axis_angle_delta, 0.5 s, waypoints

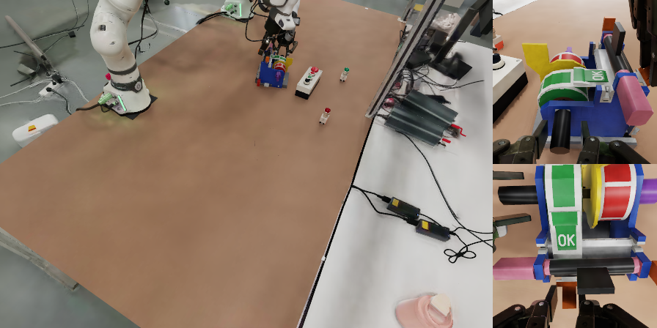R 383 -18 139, -29 -10 -95, 30 -95 0, 28. L 462 67 89, 24 -78 -58, -95 -30 1, 40. Camera 859 -1163 863, -24 55 -80, 88 47 6

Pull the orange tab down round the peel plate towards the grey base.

right position: -0.2 -0.3 0.4; rotation: 0.34 -0.07 0.94 0.6; gripper: 2.8
left position: 0.3 -0.1 0.1; rotation: -0.70 -0.59 0.40 1.3; gripper: 4.0
